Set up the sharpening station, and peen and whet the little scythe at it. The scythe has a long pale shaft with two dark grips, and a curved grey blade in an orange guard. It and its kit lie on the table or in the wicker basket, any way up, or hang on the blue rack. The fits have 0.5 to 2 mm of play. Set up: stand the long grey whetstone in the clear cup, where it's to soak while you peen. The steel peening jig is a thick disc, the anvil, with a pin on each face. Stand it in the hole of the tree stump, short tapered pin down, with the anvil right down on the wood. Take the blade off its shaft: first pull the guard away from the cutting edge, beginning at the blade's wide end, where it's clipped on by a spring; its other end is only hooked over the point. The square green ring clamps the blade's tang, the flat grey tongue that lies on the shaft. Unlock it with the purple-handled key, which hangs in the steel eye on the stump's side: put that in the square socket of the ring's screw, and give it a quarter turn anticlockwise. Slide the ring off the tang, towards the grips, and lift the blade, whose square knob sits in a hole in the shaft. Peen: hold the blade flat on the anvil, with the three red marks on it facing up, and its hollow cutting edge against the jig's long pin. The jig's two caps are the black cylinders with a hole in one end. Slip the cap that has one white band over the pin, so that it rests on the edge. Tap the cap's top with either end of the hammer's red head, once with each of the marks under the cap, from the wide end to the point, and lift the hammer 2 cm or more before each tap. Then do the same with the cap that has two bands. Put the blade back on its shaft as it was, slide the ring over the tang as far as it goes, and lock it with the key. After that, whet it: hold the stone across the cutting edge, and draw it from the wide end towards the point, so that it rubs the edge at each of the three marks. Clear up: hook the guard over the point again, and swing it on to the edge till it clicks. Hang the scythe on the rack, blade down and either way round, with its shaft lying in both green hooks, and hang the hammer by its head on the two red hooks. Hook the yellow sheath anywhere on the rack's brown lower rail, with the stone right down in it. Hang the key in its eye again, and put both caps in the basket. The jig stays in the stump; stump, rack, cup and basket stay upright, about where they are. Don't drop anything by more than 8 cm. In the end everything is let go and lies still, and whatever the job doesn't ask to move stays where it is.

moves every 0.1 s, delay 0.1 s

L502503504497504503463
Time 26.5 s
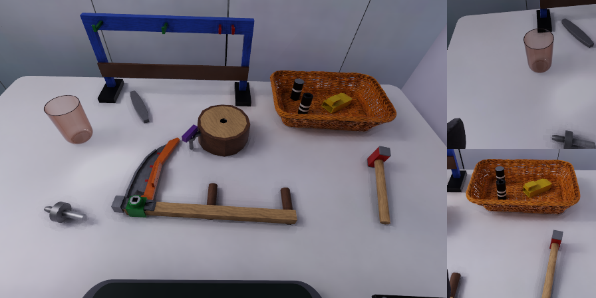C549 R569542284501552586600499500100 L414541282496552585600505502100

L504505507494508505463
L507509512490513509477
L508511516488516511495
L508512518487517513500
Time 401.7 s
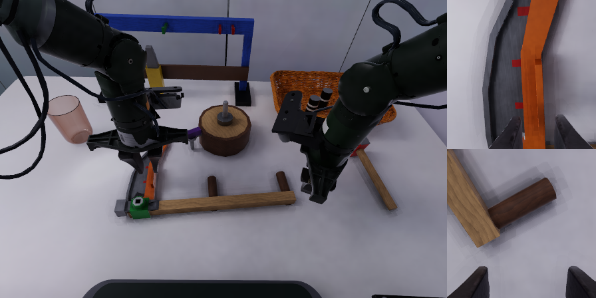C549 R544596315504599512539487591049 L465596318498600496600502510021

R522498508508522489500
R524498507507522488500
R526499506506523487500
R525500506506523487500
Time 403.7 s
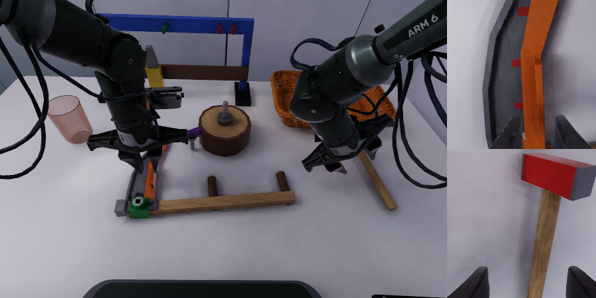C549 R571595324565576505575435513049 L465596318498600496600502510021

R512496504504510493500
R509495503502507495500
R507495501501504496500
R505495501501502497500
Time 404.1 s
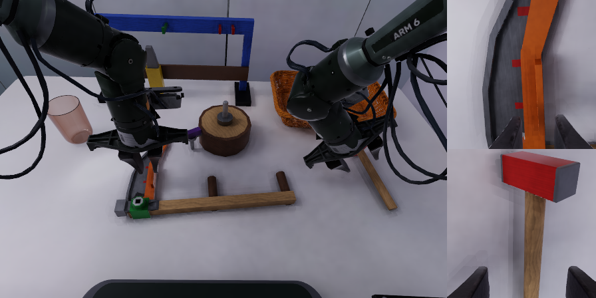C549 R573595325568573501573432505049 L465596318498600496600502510021

R504496500501501497500
R504496500501501497500
R504496501
R504497500
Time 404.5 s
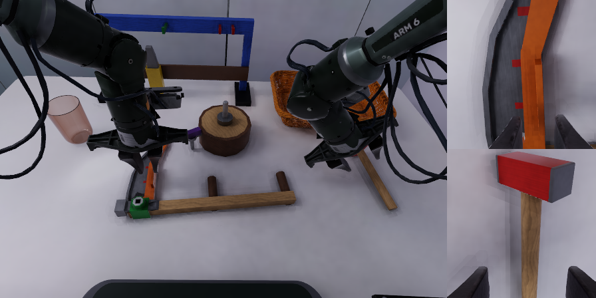C549 R574595325569572501572431504049 L465596318498600496600502510021

R502498501
hold
hold
hold
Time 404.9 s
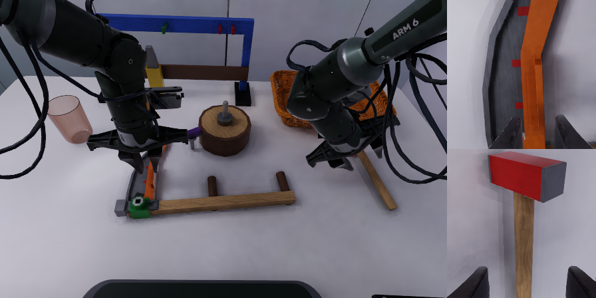C549 R575594325570571501571430504049 L465596318498600496600502510021

hold
R508508501500501500480
R514515502500501500480
R516517503500501501490
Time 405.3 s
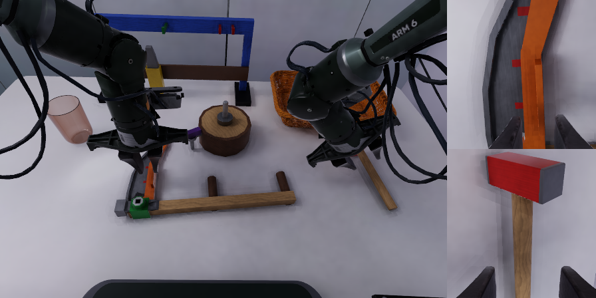C549 R576595326571571500571429503036 L465596318498600496600502510021

R514518502
R511516500
R509514499
R507511498
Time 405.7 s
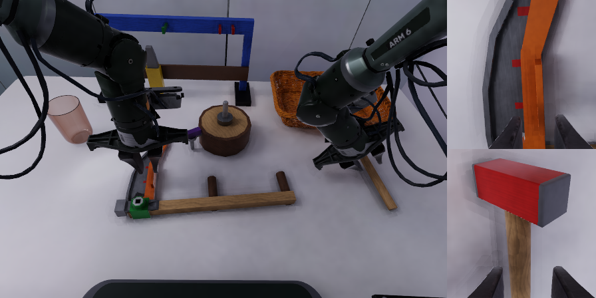C549 R581599327571571500571429502031 L465596318498600496600502510021

R506510498
R505510498
R506510498
R506510498
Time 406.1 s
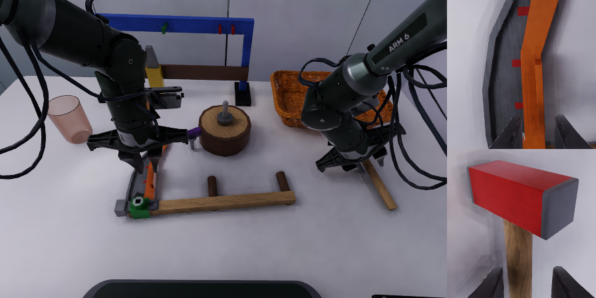C549 R583601327571571500571429502031 L465596318498600496600502510021

R505509497
R503507497
R501505497
R500504497
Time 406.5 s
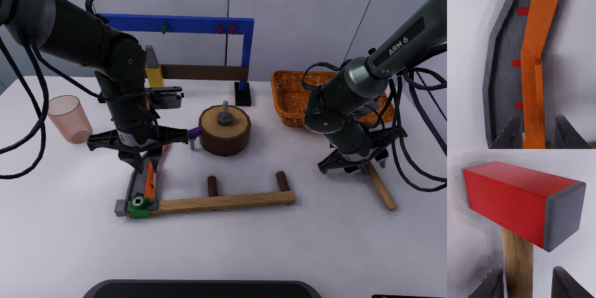C549 R584603327571571500571429502031 L465596318498600496600502510021

R500504497
R500504497
R500503497
R500502498
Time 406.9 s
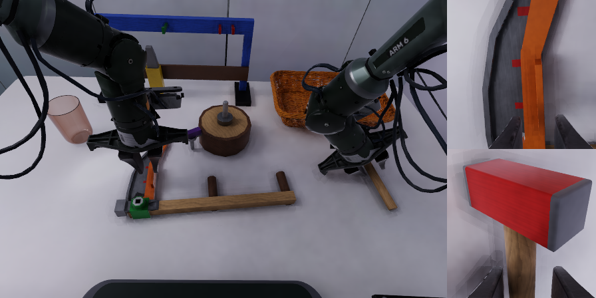C549 R584604327570571500571430503031 L465596318498600496600502510021

hold
hold
hold
hold
R500500500500500500469
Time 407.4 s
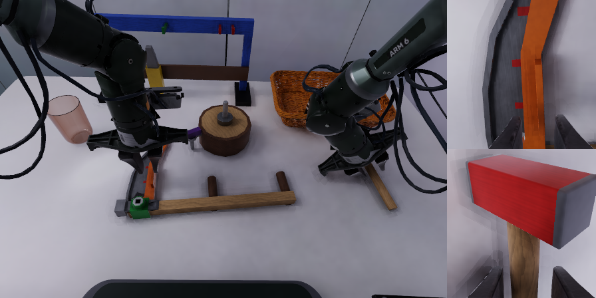C549 R584604326570572500572430503031 L465596318498600496600502510021

R500500500500500500469
R500500500500500500484
R500499500500500500485
R500499500500500500485
R500499500500500500485
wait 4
R500487500
R500474500
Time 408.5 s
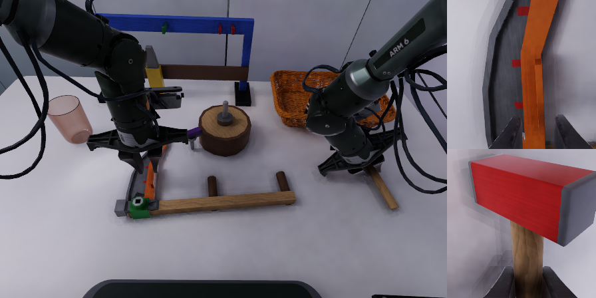C549 R584604326570572500572430503016 L465596318498600496600502510021

R497467501502499502490
R494465502504498504490
R486471506507495509490
R480476509510492514490
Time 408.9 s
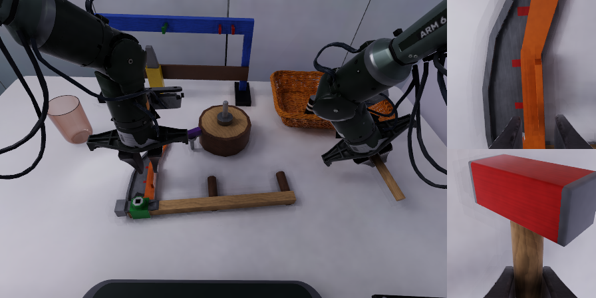C549 R583595327567574503574433502016 L465596318498600496600502510021

R474480512512489517490
R470481515514488519490
R468481516514487520490
R466480517514486520490
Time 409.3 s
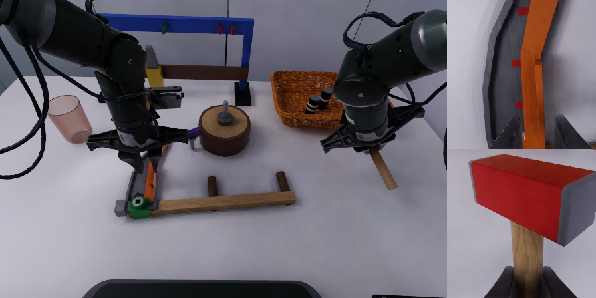C549 R577589331552583519584446503016 L465596318498600496600502510021

R465479518515486519490
R464478519515486519490
R463476519516485519490
R462474520516484519490
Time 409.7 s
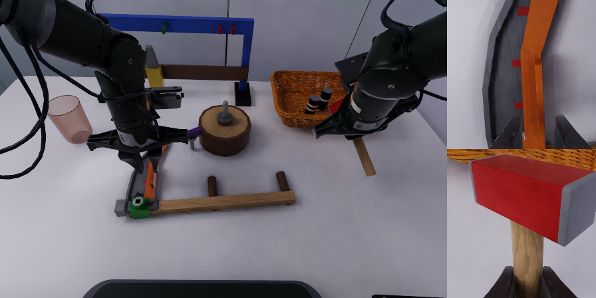C549 R567584335532587538593463508016 L465596318498600496600502510021

R461473520516484519490
R460471521517484518490
R459470521517484517490
R458468522517484517490
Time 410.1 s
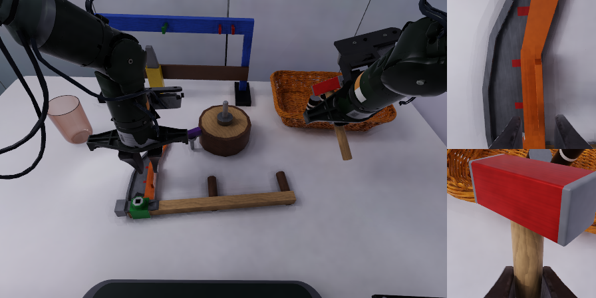C549 R556578341508584554596479518016 L465596318498600496600502510021

R457467523517483516490
R457467523517483516490
R467473518513487512490
R467473519513487512490
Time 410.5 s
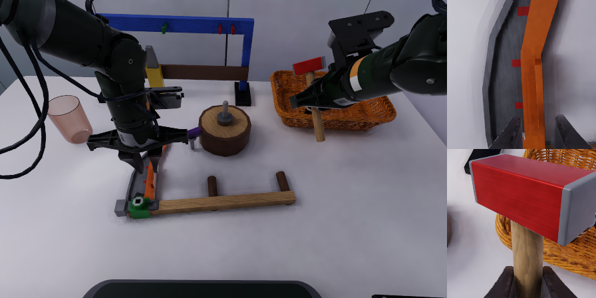C549 R544571347486575565595491531016 L465596318498600496600502510021

R465472522514486512490
R468474521513488511490
R464474523514487511490
R461474526515487512490
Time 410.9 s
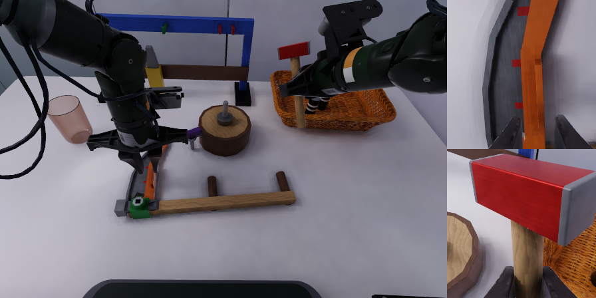C549 R535567352470566569591497542016 L465596318498600496600502510021

R465475524514489512490
R464476526514488512490
R463477529515488512490
R464479529514489512490
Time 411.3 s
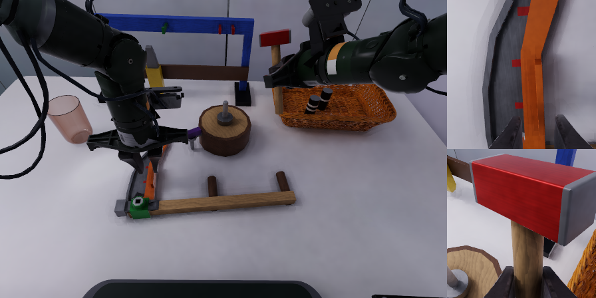C549 R525564358456555571585501552016 L465596318498600496600502510021

R464484531514489511490
R464489533513490511490
R465492534513491511490
R472490527511493509490
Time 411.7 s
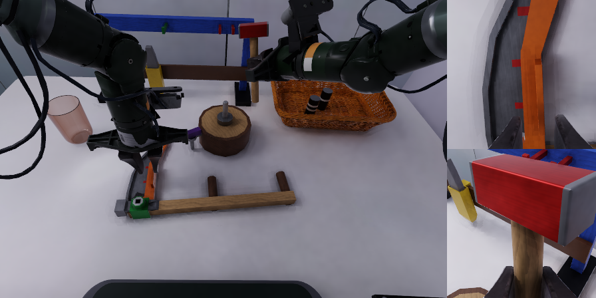C549 R515565367443543570579503562016 L465596318498600496600502510021

R475489523509494508490
R478489521508495507490
R479489520508495507490
R481489517508495506490
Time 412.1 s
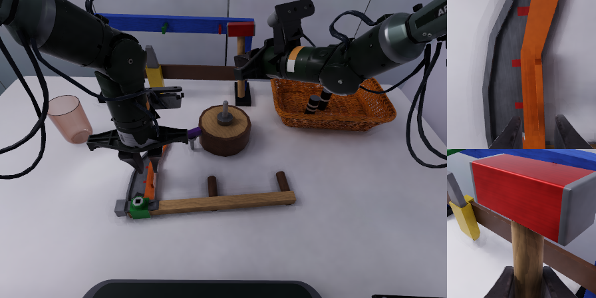C549 R509567375438537569576505565016 L465596318498600496600502510021

R482488513507495506490
R484487511507496505490
R486486509506496505490
R486486509506496505490
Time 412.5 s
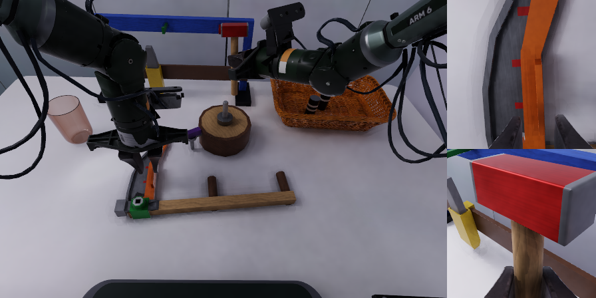C549 R506569379435534568574505567016 L465596318498600496600502510021

R486486509506496505490
R486486508506497505490
R488486506506497505490
R490484504505498504490
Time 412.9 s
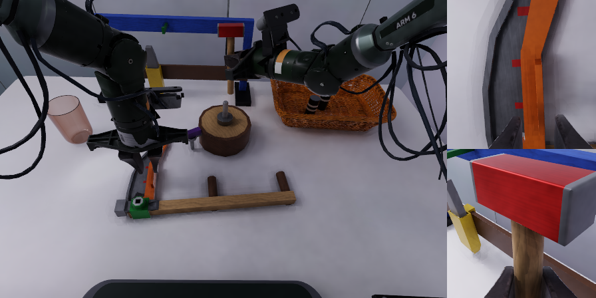C549 R504570381434532567572505569016 L465596318498600496600502510021

R491483504505498504490
R492482503505498504490
R493483503505498504490
R493484503505498504490
